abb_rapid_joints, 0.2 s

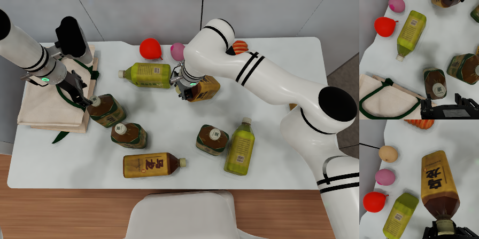R joints 87 102 53 45 77 -75 -64, 428 19 174, 12 22 -97, -91 -36 -19, 30. L joints -55 -74 96 65 -69 -110 43, 393 284 246, 2 -5 -100, -93 -38 0, 52. Camera 155 -6 848, 25 4 -97, -1 -100 -4
T_ROB_R: MoveAbsJ [86.7,101.9,52.7,45.0,77.1,-75.2,-64.1], vmax, fine, tool0;
T_ROB_R: g_MoveTo 30.1;
T_ROB_L: MoveAbsJ [-55.1,-73.8,95.9,64.8,-69.2,-110.0,43.2], vmax, fine, tool0;
T_ROB_L: g_MoveTo 52.5;

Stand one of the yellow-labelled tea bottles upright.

T_ROB_R: MoveAbsJ [91.0,101.9,54.3,39.4,79.1,-78.7,-61.4], vmax, fine, tool0;
T_ROB_R: g_MoveTo 0.0;
T_ROB_L: MoveAbsJ [-55.1,-73.6,95.9,64.6,-69.4,-109.9,43.0], vmax, fine, tool0;
T_ROB_L: g_MoveTo 53.5;
